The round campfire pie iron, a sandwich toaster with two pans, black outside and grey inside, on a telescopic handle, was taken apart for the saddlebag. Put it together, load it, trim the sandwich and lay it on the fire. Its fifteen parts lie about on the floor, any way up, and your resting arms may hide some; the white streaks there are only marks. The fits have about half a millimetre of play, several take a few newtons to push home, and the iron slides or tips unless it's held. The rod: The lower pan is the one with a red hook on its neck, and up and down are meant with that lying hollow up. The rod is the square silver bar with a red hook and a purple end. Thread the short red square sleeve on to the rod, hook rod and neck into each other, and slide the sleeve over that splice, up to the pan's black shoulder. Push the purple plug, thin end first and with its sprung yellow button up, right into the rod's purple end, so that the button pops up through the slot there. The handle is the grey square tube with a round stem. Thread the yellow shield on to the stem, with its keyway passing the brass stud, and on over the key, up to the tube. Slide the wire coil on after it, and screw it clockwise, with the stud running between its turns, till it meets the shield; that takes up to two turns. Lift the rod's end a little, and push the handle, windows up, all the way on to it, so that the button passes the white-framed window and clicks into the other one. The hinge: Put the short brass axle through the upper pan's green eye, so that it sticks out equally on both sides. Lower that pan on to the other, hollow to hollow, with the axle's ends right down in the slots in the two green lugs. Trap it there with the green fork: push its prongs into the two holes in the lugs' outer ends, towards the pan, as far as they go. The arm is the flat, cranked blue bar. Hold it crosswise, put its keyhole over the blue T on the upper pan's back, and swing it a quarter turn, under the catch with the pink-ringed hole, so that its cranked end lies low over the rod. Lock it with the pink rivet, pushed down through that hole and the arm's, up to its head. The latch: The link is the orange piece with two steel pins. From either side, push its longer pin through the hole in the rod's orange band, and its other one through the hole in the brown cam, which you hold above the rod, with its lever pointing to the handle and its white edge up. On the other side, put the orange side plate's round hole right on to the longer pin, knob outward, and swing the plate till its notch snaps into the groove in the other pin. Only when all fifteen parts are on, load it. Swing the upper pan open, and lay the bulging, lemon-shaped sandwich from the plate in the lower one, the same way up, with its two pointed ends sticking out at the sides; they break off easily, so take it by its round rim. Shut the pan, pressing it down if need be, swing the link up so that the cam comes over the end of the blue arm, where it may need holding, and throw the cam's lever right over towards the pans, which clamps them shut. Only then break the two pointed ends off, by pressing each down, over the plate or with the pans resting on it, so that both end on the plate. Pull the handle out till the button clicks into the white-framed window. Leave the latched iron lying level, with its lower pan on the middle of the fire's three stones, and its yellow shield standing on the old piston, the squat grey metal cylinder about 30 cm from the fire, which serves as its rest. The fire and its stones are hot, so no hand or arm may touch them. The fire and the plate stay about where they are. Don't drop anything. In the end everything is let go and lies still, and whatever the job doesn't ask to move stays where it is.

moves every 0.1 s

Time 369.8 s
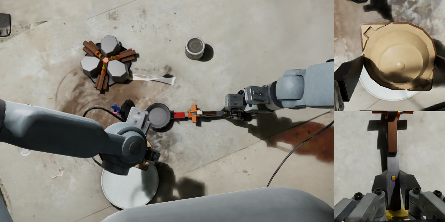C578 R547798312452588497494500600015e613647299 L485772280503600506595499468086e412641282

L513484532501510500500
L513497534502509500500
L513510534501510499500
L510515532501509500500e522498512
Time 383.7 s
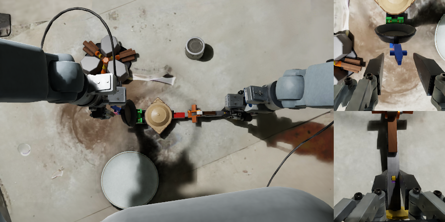C578 R547798312452588497494500600015e613647299 L468760307523597502507500400038e416605288

L503506501
L503507500
L502505500
L502502500500501499494
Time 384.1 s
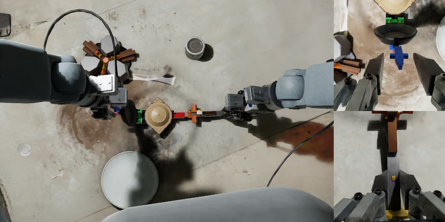C578 R547798312452588497494500600015e613647299 L469762307524597502507500400038e417606289

L502501501501501499494
L500501500500500500488
L500501498500500500488
L500500499500500500488
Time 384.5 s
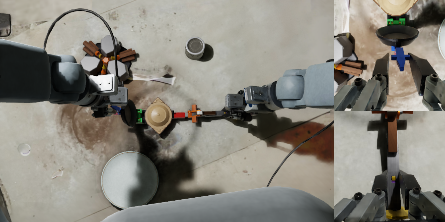C578 R547798312452588497494500600015e613647299 L469762308524597503506501400024e417607289

L500500498500500500488
L500501498499499500488
L500501498499499500494
L500500498500500500494
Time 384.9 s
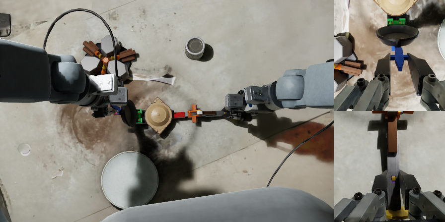C578 R547798312452588497494500600015e613647299 L469763308524597502506501400022e417607289

L500500498500500500494
L501500498500500500504
hold
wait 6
L510497499
